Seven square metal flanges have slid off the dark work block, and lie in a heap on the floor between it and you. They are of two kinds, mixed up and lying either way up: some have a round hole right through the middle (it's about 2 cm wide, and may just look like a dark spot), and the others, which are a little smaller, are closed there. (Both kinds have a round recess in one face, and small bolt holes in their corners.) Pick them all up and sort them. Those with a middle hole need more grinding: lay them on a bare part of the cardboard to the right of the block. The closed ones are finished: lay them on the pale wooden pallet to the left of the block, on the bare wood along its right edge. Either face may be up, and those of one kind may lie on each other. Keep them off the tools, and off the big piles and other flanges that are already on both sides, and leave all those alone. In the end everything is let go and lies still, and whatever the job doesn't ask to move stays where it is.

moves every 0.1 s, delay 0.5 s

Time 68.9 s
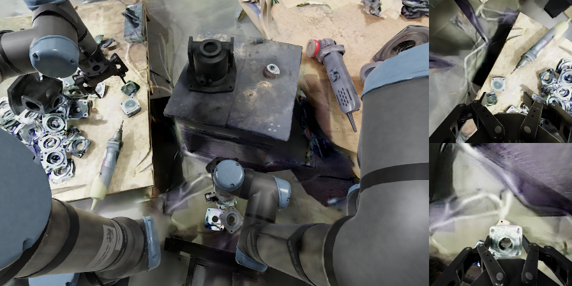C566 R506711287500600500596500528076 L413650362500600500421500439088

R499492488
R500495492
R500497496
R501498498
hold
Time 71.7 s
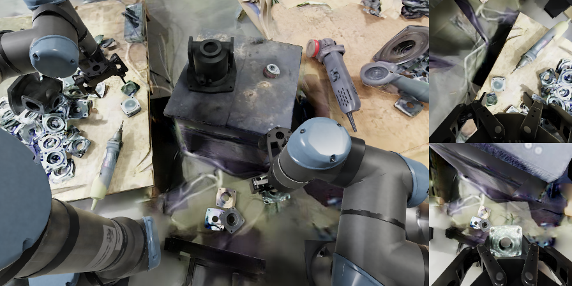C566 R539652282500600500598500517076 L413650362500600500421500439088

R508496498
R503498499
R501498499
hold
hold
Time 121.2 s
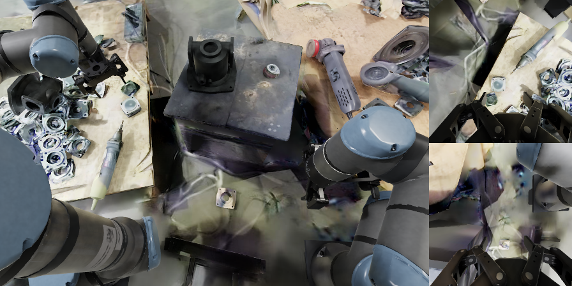C566 R556650285500600500491500400088 L413650362500600500421500439087

R475514509
R459523513500501500500
R444534516500502500500
R431546517500503500500
R422559515500503499500
R418571512500504499500
R418581506500504499500
R422589500500504500500
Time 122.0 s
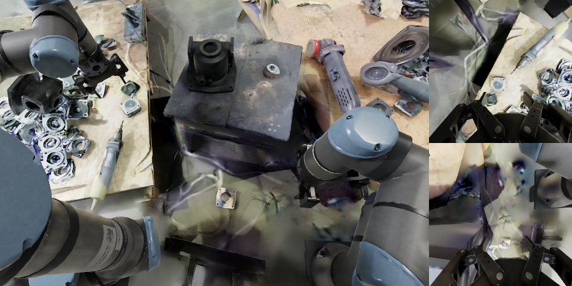C566 R551653287500600500491500400088 L413650362500600500421500439087

R430593494500504500500
R440593489500504500500
R452589486500503500500
R463580485500503500500
R474567485
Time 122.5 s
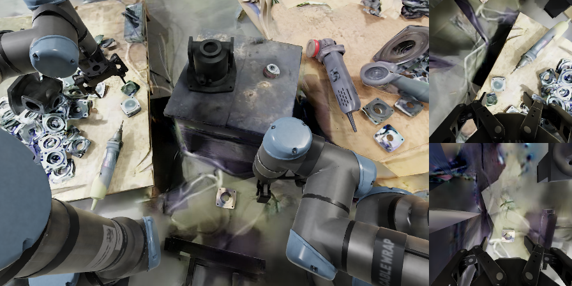C566 R528670292501600500487500401088 L413650362500600500421500439087

R483550488
R490533492
R494519495
R497510498
R498505499
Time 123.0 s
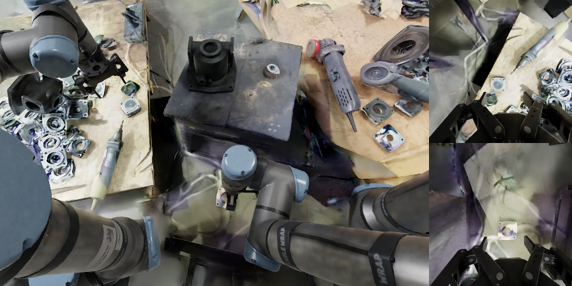C566 R511697289501600500484500401088 L413650362500600500421500439087

R499503500
hold
hold
hold
hold
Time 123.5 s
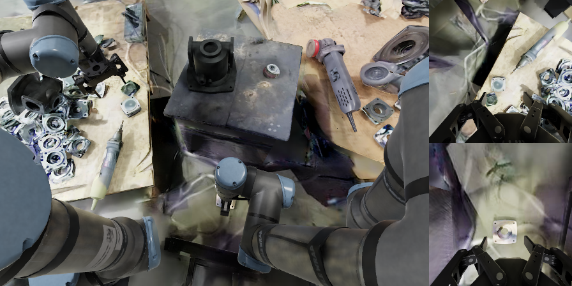C566 R507707287501600500483500401088 L413650362500600500421500439087

R499506500
R499512500
R500517500
R500520500
R500521500
R501520500
R501518499500501500500
R501516499
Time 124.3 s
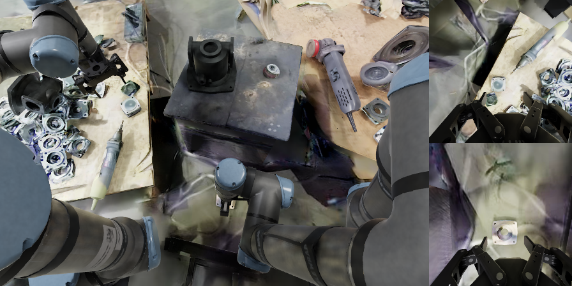C566 R507708287501600500483500401088 L413650362500600500421500439087

R501515499
R500511500
R500509500
R500508500
R500506500
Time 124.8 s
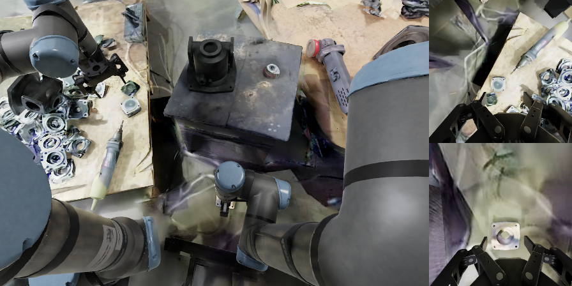C566 R507714287501600500483500402088 L413650362500600500421500439087

R500505500
R500503500500500500464
R500502500500500500464
R500501500500500500464
hold
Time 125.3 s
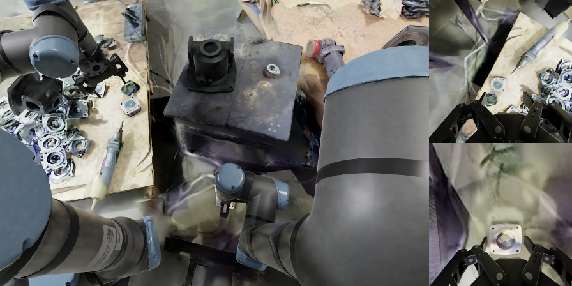C566 R507718287501600500482500402088 L413650362500600500421500439087

R500500500500500500476
R500500500500500500475
R500494500500500500475
R500488500
R500482500
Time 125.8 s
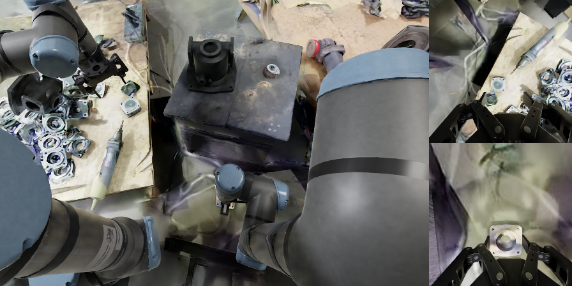C566 R507719287501600500482500402076 L413650362500600500421500439087

R499479500
R500483500
R500488500
R500493500
R500496500
R500498500
hold
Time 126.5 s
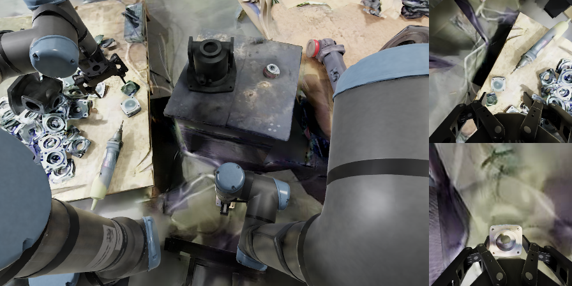C566 R507716287501600500482500402076 L413650362500600500421500439087

hold
hold
hold
R500498501
R499493502
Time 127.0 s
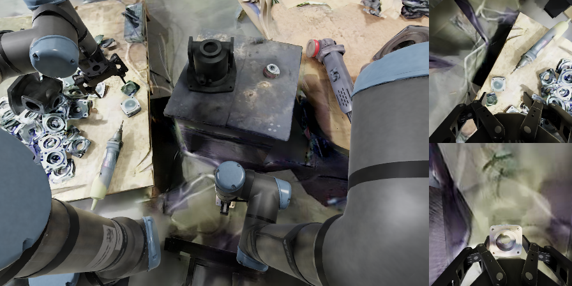C566 R507713287501600500482500402076 L413650362500600500421500439087

R499484504
R498473507500502500490
R498461509
R500448511500503500490
R503437513500504500490
R508426513500504500490
R515416513500504500490
R523409511500504500490
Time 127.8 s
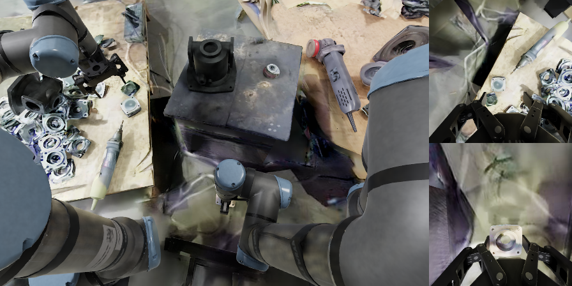C566 R507710287501600500482500402076 L413650362500600500421500439087

R533403508500505500490
R542399505500505501490
R552398500500505501490
R562399496500505501490
R570403490500505501490
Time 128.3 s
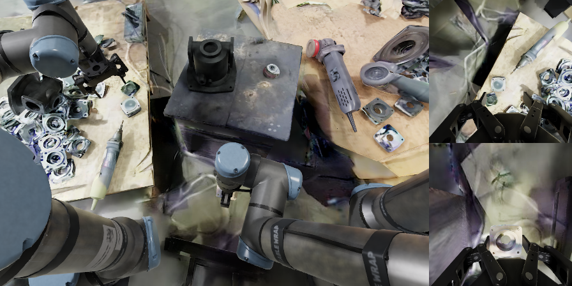C566 R509691291501600500478500402076 L413650362500600500421500439087

R577409485500505500490
R582417480500505500490
R585426476500505500490
R584435474500505500490
R581445472500504500490
